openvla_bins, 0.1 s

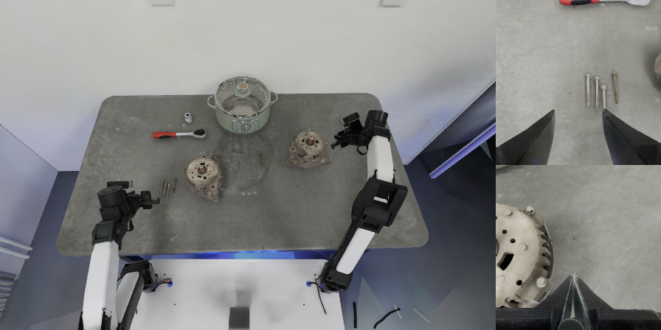R 343 -109 1030, -34 -13 93, 87 -41 26, 0. L -361 94 891, -5 -29 95, 100 -3 4, 39. Camera 979, 1 -50 -86

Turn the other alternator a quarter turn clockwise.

135 137 136 132 123 128 0 128 128 128 128 128 128 116
